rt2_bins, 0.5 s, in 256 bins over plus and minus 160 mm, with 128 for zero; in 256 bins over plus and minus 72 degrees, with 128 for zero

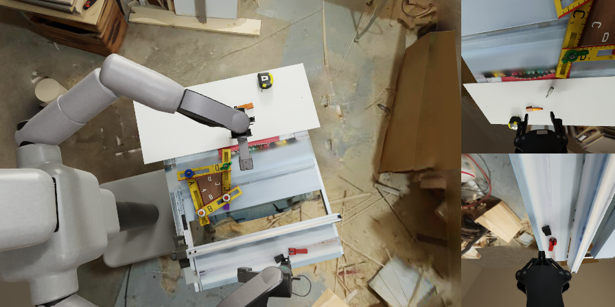R 609 -318 72, 33 -8 -94, 22 98 0, 0. L 568 216 100, 13 30 -95, -99 10 -10, 60. Camera 460 -84 1135, 4 18 -98, 97 -23 0

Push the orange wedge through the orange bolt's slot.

0 128 128 128 128 128 128 255 162 172 89 146 128 116 33
